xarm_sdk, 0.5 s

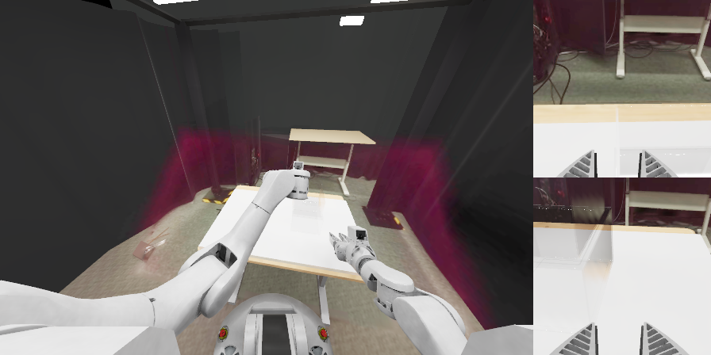R 348 -279 94, 86 -5 -50, -7 -100 -1, 34. L 535 -117 230, 80 -16 -57, -20 -98 0, 33. Base. Camera -117 27 664, 87 0 -50, 0 -100 0
right.set_servo_cartesian([348.1, -278.9, 94.1, -179.2, -59.9, -4.5])
right.set_gripper_position(242)
left.set_servo_cartesian([535.2, -116.7, 230.4, -179.7, -55.2, -11.8])
left.set_gripper_position(237)
base.move(0.0, 0.0, 0.0)

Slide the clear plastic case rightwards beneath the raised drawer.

right.set_servo_cartesian([347.9, -279.0, 93.9, -179.2, -59.9, -4.5])
right.set_gripper_position(254)
left.set_servo_cartesian([514.8, -100.7, 274.8, -180.1, -60.9, -11.2])
left.set_gripper_position(243)
base.move(-0.1, 0.0, 0.0)
